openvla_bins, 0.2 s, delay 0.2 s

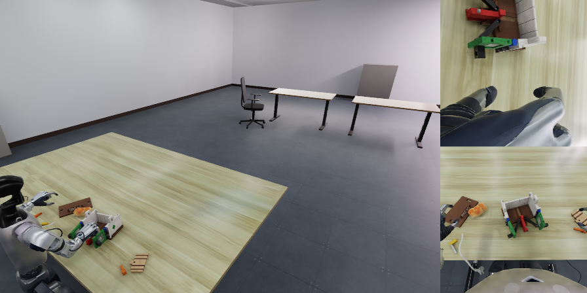R -647 436 1226, 2 35 94, 34 -88 33, 40, tips -2 70 136, 0 123 134, -12 81 87, -26 81 86, -39 85 77. L -1023 327 1466, 62 35 71, 22 -94 27, 42, tips 0 70 136, 0 127 135, 12 82 88, 27 82 88, 40 85 79. Camera 1109, 0 -91 -41

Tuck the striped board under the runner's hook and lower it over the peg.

131 128 128 130 133 133 123 128 128 128 128 128 128 128 128 128 128 128 128 128 128 128 128 128 128 128 128 128 126 128 128 128 128 128 128 128 128 128 128 128 128 128 128 128
